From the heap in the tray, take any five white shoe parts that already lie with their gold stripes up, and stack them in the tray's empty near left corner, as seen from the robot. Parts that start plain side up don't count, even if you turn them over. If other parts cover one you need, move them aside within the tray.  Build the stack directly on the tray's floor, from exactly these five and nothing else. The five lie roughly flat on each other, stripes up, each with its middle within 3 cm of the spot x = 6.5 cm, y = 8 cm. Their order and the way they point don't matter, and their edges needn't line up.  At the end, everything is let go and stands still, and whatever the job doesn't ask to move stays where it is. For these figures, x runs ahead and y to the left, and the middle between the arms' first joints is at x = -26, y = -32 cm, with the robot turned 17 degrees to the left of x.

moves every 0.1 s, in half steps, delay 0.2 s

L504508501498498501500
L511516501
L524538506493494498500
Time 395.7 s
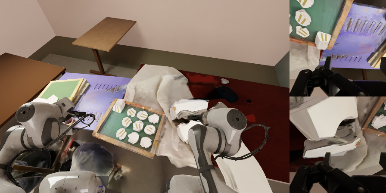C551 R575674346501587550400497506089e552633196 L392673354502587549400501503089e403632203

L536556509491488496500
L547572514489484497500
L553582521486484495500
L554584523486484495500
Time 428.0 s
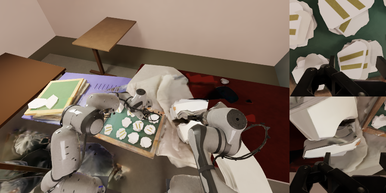C551 R575674346501587550400497506089e552633196 L491761401501600502421500561077e423633323

L510492506
L503490503
L501490502
L501488502
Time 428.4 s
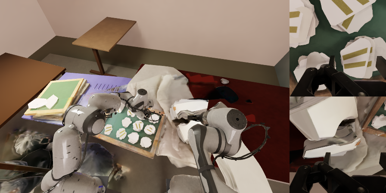C551 R575674346501587550400497506089e552633196 L493762401501600502422500562077e424634324

L501488502
L502490501
L504494499
L503498497
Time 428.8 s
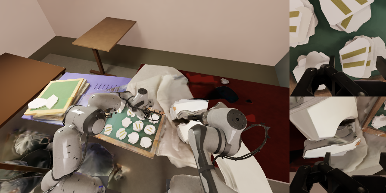C551 R575674346501587550400497506089e552633196 L492761402500600501422499562077e425635325

hold
hold
hold
hold
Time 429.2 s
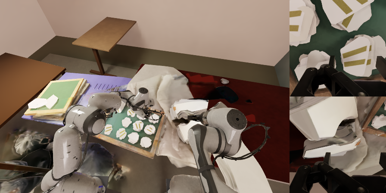C551 R575674346501587550400497506089e552633196 L493760401499600500422499562077e425635325

hold
hold
L499502504499498498460
L498508509499498498460
L499512511499500498460
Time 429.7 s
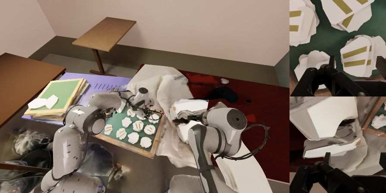C551 R575674346501587550400497506089e552633196 L493760401499600500422500562076e425635325

L501514512500500500460
L505518511500500500468
L507520511500500500477
L506520509502502499486
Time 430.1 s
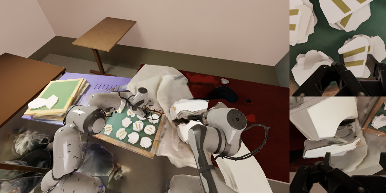C551 R575674346501587550400497506089e552633196 L492762402500600499421500561043e424636326

L505520509502502499495
L504520507
L504520507
L505522509
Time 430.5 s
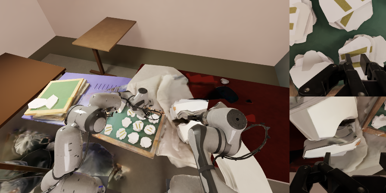C551 R575674346501587550400497506089e552633196 L493764403500600498421501561024e425638327

L505522509
L505524509
L500500500500500500500
hold
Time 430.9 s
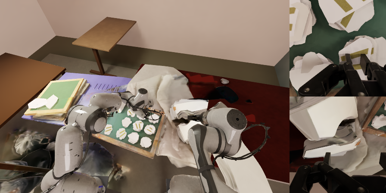C551 R575674346501587550400497506089e552633196 L493765403500600498421501561024e425639328

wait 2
L499498498502500499540
L499498496504502501540
L499500496504502501540
L500502494504502501537
L498508494504502501528
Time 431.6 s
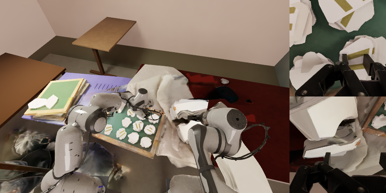C551 R575674346501587550400497506089e552633196 L493765403500600498421501561040e425639328

L498514494504502501520
L497514497504502501511
L498512499
L500508500
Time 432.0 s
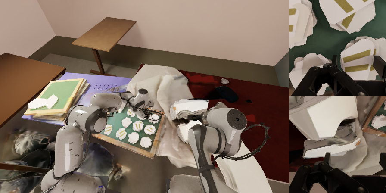C551 R575674346501587550400497506089e552633196 L493766402500600497421501562071e425639328

L501506502506500498500
L501506502506500498500
L501504502506500498500
hold
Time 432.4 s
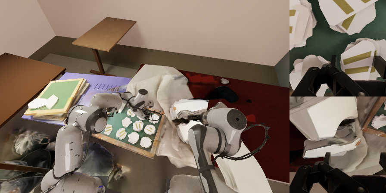C551 R575674346501587550400497506089e552633196 L493767402499600497421501562072e425639328

hold
hold
L498496499
L498494499
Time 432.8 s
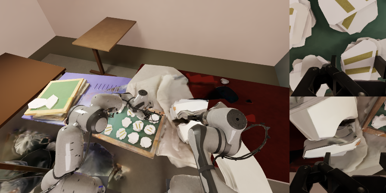C551 R575674346501587550400497506089e552633196 L493768402500600499421501562072e425639328

L498494499
L498496499
L498496499
hold
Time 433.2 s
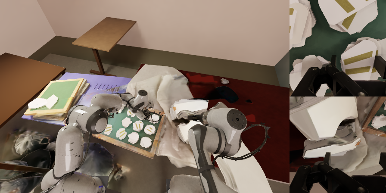C551 R575674346501587550400497506089e552633196 L493768402500600499422501562072e426639328

hold
hold
L498502501500500500479
L499502502500500500479
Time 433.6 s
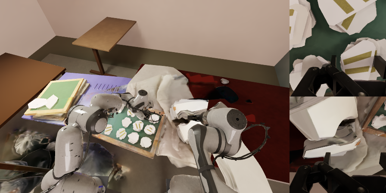C551 R575674346501587550400497506089e552633196 L493767402500600499422500562072e425638327

L499502502500500500481
L499502502500500500491
L501502502500500500492
L501502502500500500492
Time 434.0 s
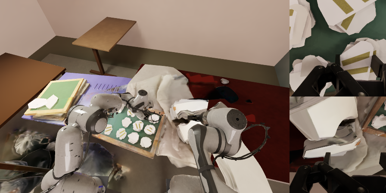C551 R575674346501587550400497506089e552633196 L492767402500600500421500562059e425638327

L500492500500500500486
L499482498500500500486
L490462492500500500469
L477442485500500500469
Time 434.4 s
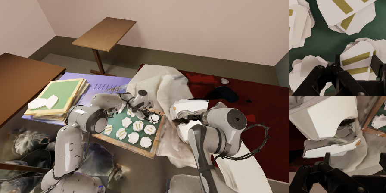C551 R575674346501587550400497506089e552633196 L492767402500600500421500562059e425638327

L450444474498502501468
L424452463
L411466454496506499490
L405478449495510497490
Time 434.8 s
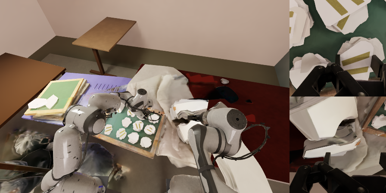C551 R575674346501587550400497506089e552633196 L489762402499600502421498562059e424634324

L407486448495512495490
L411490447494514493490
L414490449496514493490
L414490451496514493490
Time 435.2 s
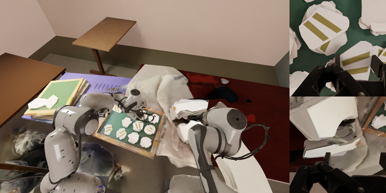C551 R575674346501587550400497506089e552633196 L475760398497600501423497563059e418627319

L416488450496514495490
L417488452498514494490
L417488452498514494490
L417490454498514494490
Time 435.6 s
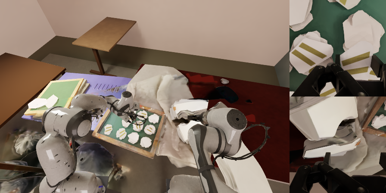C551 R575674346501587550400497506089e552633196 L461760392498600500425498567059e412622314

L415492455498514494490
L415494455498514494490
L418496456499514496490
L418498456499514496490
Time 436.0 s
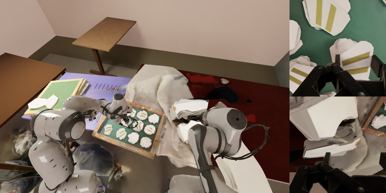C551 R575674346501587550400497506089e552633196 L447760387498600500428498570059e408617309

L418500458499516496490
L419502460499516496490
L417506462501514496490
L415508463501514496490
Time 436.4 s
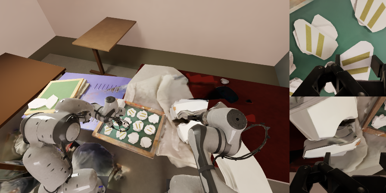C551 R575674346501587550400497506089e552633196 L434761382498600500432499573059e405615304

L425506467501514496490
L432512471499512496490
L444514476499510496490
L455516481501510496490
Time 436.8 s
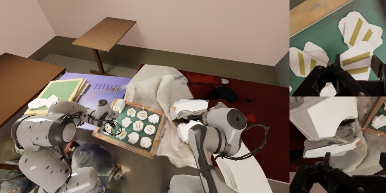C551 R575674346501587550400497506089e552633196 L421763376498600500435499576059e402613301

L470514488501508496490
L481518493501508498490
L491520496499506498490
L496522499499506498490
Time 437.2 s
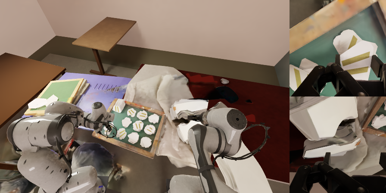C551 R575674346501587550400497506089e552633196 L414765373499600500437500577059e400613300

L499526502499506498490
L501528504499506498490
L504530505
L507532504
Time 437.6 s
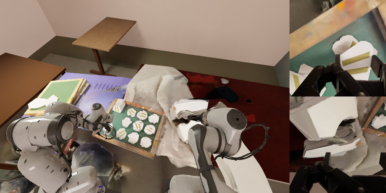C551 R575674346501587550400497506089e552633196 L413767372499600500437499578059e399613301

L508526506
L510520508
L509514510
L509510510
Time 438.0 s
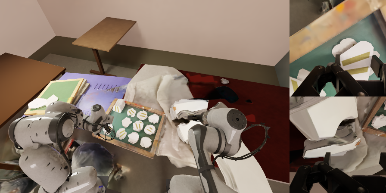C551 R575674346501587550400497506089e552633196 L412770372499600500439499579059e399614303

L507510511
L507510511
L507508511
L505508511
L502504508
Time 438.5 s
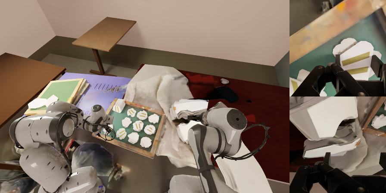C551 R575674346501587550400497506089e552633196 L413771372499600500439500579059e398615304

L501502504
hold
hold
hold
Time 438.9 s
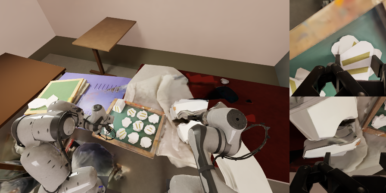C551 R575674346501587550400497506089e552633196 L413772373500600500439500579059e398616306

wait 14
L499500496
L499500496
hold
hold
hold
hold
L500500500500500500514
L500500500500500500514
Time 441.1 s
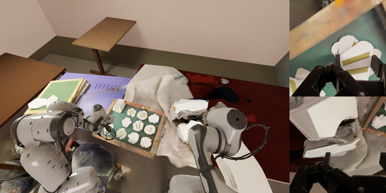C551 R575674346501587550400497506089e552633196 L413771373500600500439500579059e398615305

L500498500499500498514
L500494500500500500509
L499484498
L501476496
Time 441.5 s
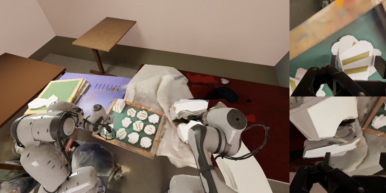C551 R575674346501587550400497506089e552633196 L413771373499600500439500579073e398615305

L508454498
L515434500
L531438523499506498500
L546450539499510498500
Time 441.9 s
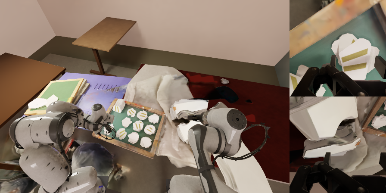C551 R575674346501587550400497506089e552633196 L414768373499600500438499579073e399614303

L559466557498512499500
L570484568497512497500
L577496577496510495500
L582508581495510495500
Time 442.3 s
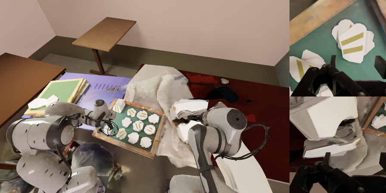C551 R575674346501587550400497506089e552633196 L419759378498600502441497581073e402612298

L565516565495506495500
L566520567495506497500
L567522571495506497500
L573520578495506497500
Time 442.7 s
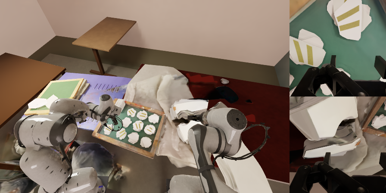C551 R575674346501587550400497506089e552633196 L429757386499600502446498584073e403614302

L559520565495504497500
L560520569496504499500
L563522572496506499500
L571520580496506499500
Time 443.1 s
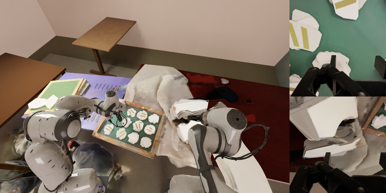C551 R575674346501587550400497506089e552633196 L438757394499600501450499586073e404617309

L557522565
L558524569496504499500
L559526573498506499500
L565526580498506501500
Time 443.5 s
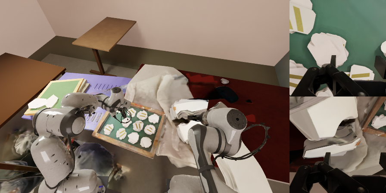C551 R575674346501587550400497506089e552633196 L447757402500600501453499588073e406622315

L553526566
L550534561496504501500
L542540557
L536542555496504501500
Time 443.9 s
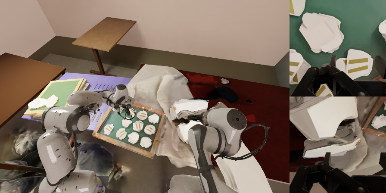C551 R575674346501587550400497506089e552633196 L455757409500600501456499590073e409627321

L533542551
L529540544
L523536537
L515534531498502501500
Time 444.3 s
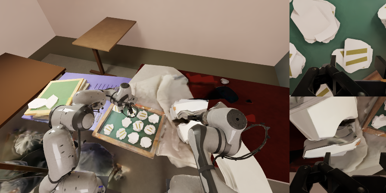C551 R575674346501587550400497506089e552633196 L460759414500600500459500591073e411632325

L512536528
L509536525
L508538523
L508538521
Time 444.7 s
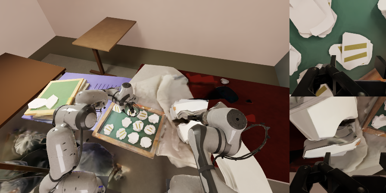C551 R575674346501587550400497506089e552633196 L463762417500600500459500591073e412635328

L505534519
L505528517
L503524518
L502520516
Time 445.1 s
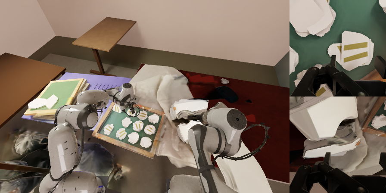C551 R575674346501587550400497506089e552633196 L463764418500600500460500592073e413637329

L502518514
L502514508
L501508504
hold
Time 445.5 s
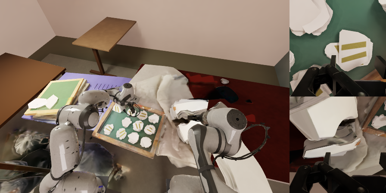C551 R575674346501587550400497506089e552633196 L464766419500600500460500592073e413639331

hold
L498494499
L498496499
L499496496
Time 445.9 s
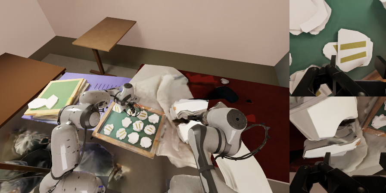C551 R575674346501587550400497506089e552633196 L464767420500600499460500591073e413641332

L499496496
L499496496
L499496496
L497496497
L497496497
L497496497
L499496496
L499498496
L499498496
L498500494
L499500496
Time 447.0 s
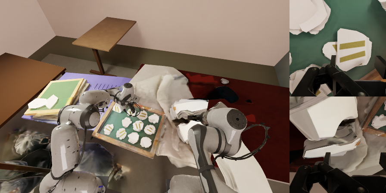C551 R575674346501587550400497506089e552633196 L464767420500600500460500591073e413640332

L499502496
hold
hold
L501506502
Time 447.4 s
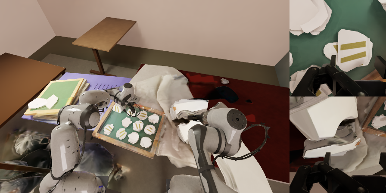C551 R575674346501587550400497506089e552633196 L464767420499600499460500592073e413640331

L504510505502496499500
L504516507502492499500
L507520511502492499500
L508524512
L510528514
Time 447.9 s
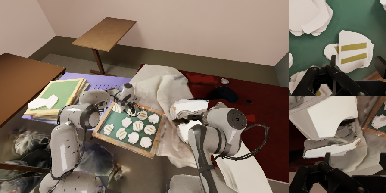C551 R575674346501587550400497506089e552633196 L463767419499600499458500591073e414640331

L511532516
L512536515
L513536517
L514534521
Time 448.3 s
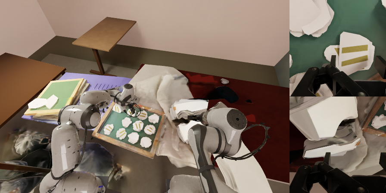C551 R575674346501587550400497506089e552633196 L463769419498600498457501590073e414640332

L515534523
L515532525505500495500
L515532525505500495500
L515532525
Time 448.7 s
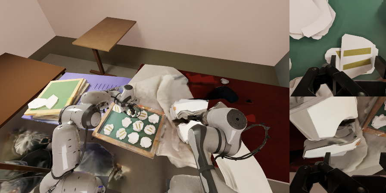C551 R575674346501587550400497506089e552633196 L463771418498600498457501590073e414642332

L513534525
L513534525
L513534525
L513538525
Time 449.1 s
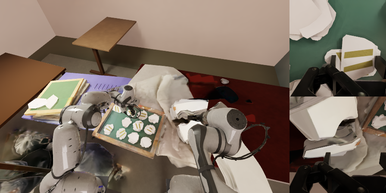C551 R575674346501587550400497506089e552633196 L463773418498600498457501590073e414642333

L513544525
L500500500500500500500
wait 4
L497500503501500498478
L493498506503500497478
L495498505503500497480
L497502503503500495490
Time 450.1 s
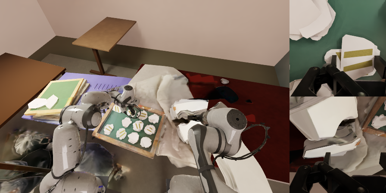C551 R575674346501587550400497506089e552633196 L463772418498600498457501590066e414642333

L499504502503500495493
L501504504503500495493
L501504504503500495493
L502504506
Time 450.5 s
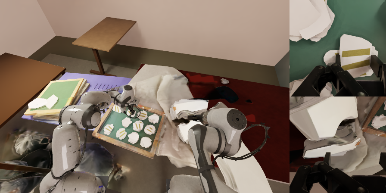C551 R575674346501587550400497506089e552633196 L462772418498600498457501590059e414642332

L501504504
L503504503
L503504503
L502504501
